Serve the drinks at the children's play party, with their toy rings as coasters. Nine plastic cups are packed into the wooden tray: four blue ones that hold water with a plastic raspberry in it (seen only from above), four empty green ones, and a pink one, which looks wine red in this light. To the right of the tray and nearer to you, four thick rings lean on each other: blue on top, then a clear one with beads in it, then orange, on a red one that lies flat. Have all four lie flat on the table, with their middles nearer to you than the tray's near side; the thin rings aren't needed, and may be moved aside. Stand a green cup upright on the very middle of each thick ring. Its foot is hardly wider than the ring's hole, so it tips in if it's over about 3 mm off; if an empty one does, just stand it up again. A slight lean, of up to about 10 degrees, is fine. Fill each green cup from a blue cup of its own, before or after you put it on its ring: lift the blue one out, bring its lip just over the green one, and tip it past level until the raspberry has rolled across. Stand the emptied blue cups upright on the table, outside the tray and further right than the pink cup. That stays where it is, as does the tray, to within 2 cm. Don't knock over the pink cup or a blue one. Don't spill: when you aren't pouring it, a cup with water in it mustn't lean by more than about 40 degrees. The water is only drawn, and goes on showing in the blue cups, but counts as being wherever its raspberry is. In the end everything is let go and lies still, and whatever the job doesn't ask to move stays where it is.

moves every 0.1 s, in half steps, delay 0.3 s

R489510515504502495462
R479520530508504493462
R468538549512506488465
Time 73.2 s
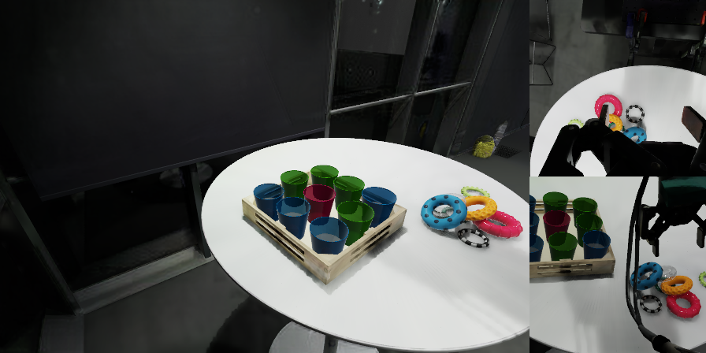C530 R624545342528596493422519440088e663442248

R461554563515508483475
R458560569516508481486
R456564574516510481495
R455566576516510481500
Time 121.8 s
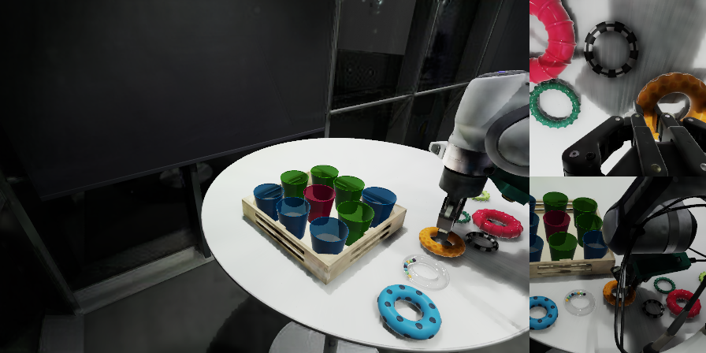C530 R600609365500600496431497428015e644457303

R511494492502496501530
R511494492502496501520
R511494492502496501511
R510494494
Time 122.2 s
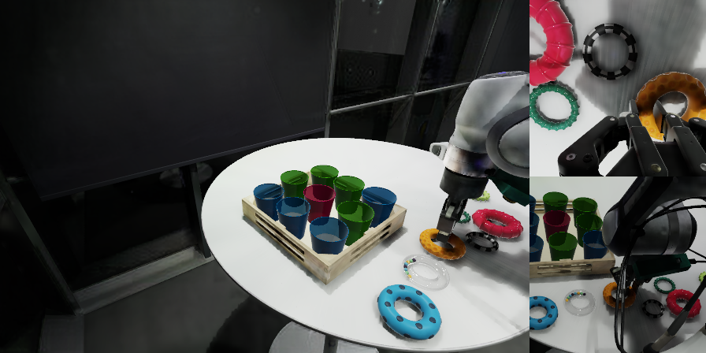C530 R601609365500600495431497428034e644457303

R509492495
R507490499
R505490498
R503492499
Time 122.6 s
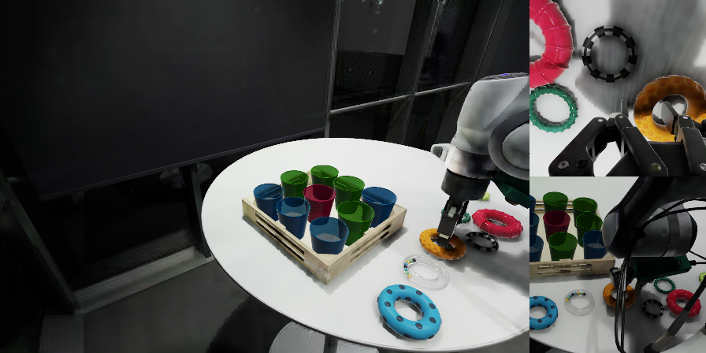C530 R601610364500600496432497427045e644457303

hold
hold
R496502498
R496504500
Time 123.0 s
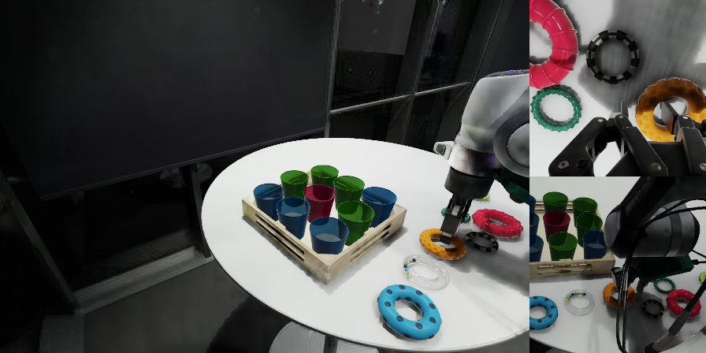C530 R602608364500600497432497426045e645456302

R496504500
R496504500
R496504500
R496504500
R497504501
R497504501
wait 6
R498500504
R498500504
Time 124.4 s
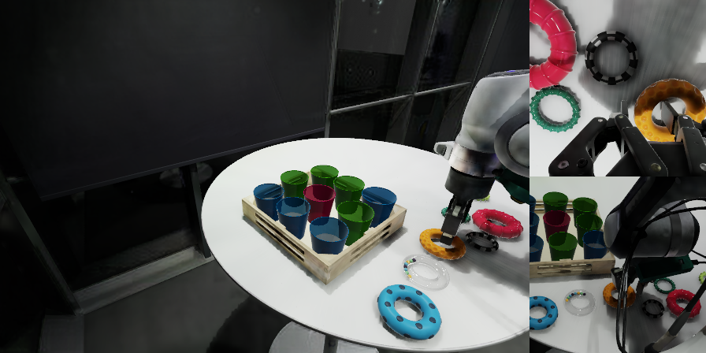C530 R602609363500600496433497426045e645456302

hold
hold
hold
hold
hold
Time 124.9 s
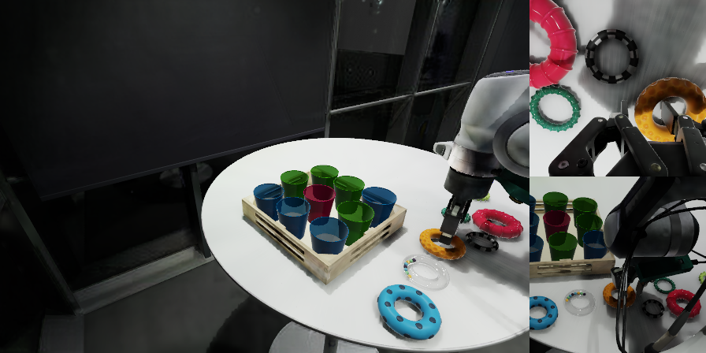C530 R602609364500600496433497426045e645456301

R502480496
R503460493
R501422489497490501500
R498386486496478503500
R474364490496466505482
R452358495496460505482
R436382498496460505485
R426412502494464504495
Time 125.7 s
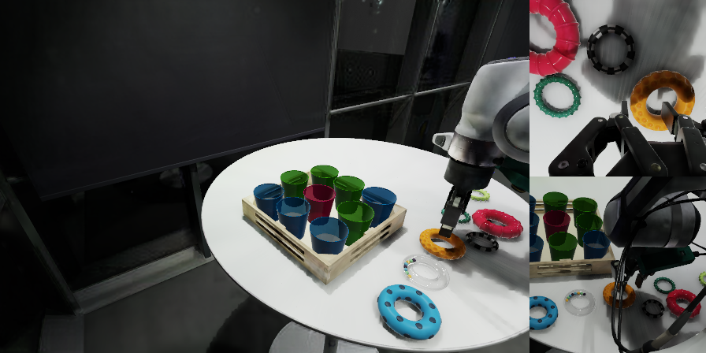C530 R599599364498600495438495421042e647453297

R427438505494468504500
R424460510494468504500
R415470515491468505500
R412480518491468505500
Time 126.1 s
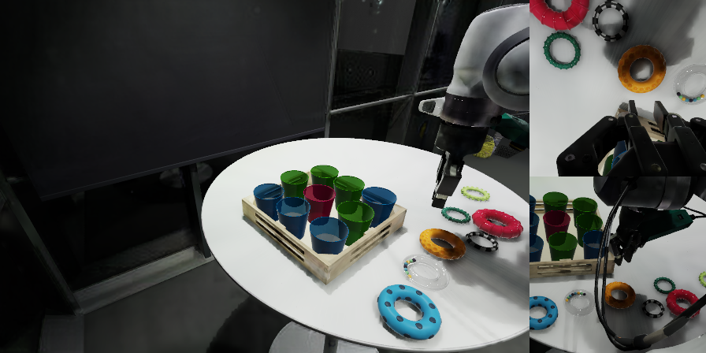C530 R589583366497600494454494412027e647450290

R406488521491468505500
R404492525491468505500
R407496527492468503500
R408500529492468503500
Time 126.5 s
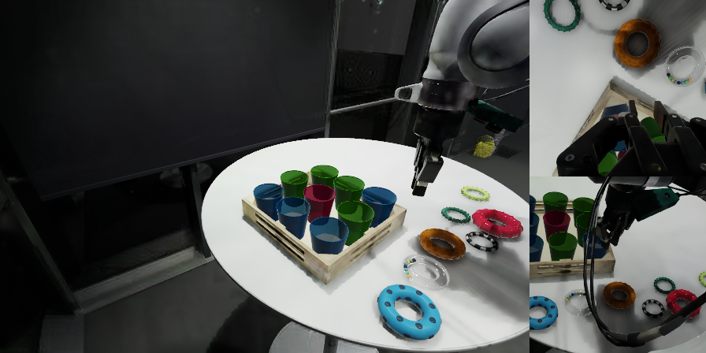C530 R577578369496600493467492406027e644452294

R414504527492470503500
R421506526493472501500
R432508523495474502500
R443510517496478500500
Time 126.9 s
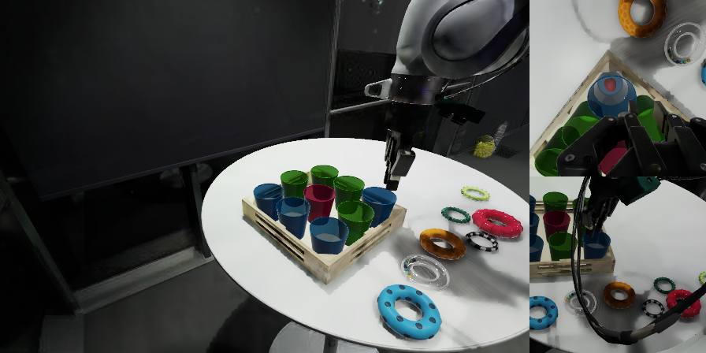C530 R563577372494599489481489403027e640457301

R454510513496482500500
R463508509496484498500
R469506505496486498500
R472506502498486499500
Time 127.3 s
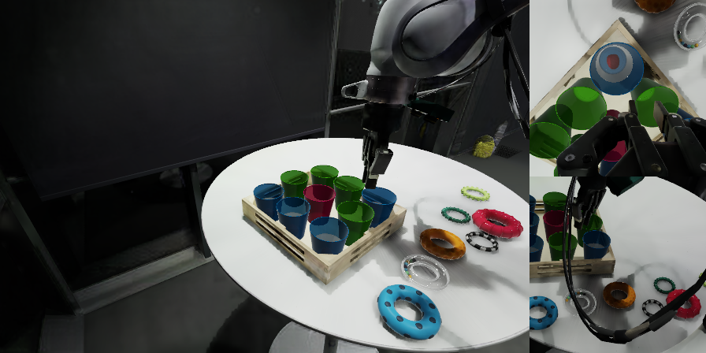C530 R555578375494599487490487401027e637462306

R475504501498486499500
R477504502498486499500
R478504500496488498500
R482504500496490498500
